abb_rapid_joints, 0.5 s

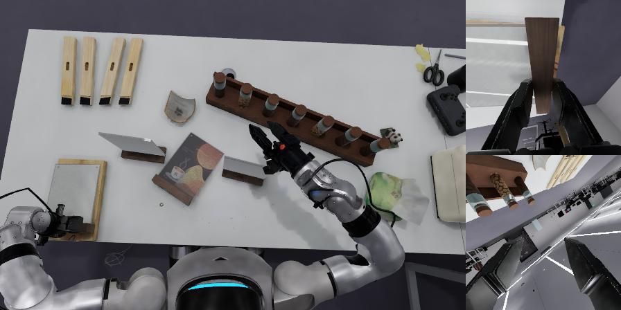R joints -49 -85 31 -26 -42 -19 24, 339 -97 272, 77 53 -35, -30 79 53, 55. L joints -91 106 -133 25 -8 -34 -59, 122 418 70, -15 8 -98, -99 2 15, 23. Camera 155 2 849, 20 -5 -98, -2 -100 5
T_ROB_R: MoveAbsJ [-48.7,-85.2,31.3,-25.9,-41.7,-19.4,24.0], vmax, fine, tool0;
T_ROB_R: g_MoveTo 55.0;
T_ROB_L: MoveAbsJ [-91.4,105.9,-133.1,24.6,-8.2,-33.9,-59.4], vmax, fine, tool0;
T_ROB_L: g_MoveTo 23.2;

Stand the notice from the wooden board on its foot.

T_ROB_R: MoveAbsJ [-49.8,-92.2,28.4,-26.2,-28.1,-25.1,24.9], vmax, fine, tool0;
T_ROB_R: g_MoveTo 51.5;
T_ROB_L: MoveAbsJ [-101.5,112.7,-124.0,28.5,-13.3,-50.7,-79.9], vmax, fine, tool0;
T_ROB_L: g_MoveTo 0.0;
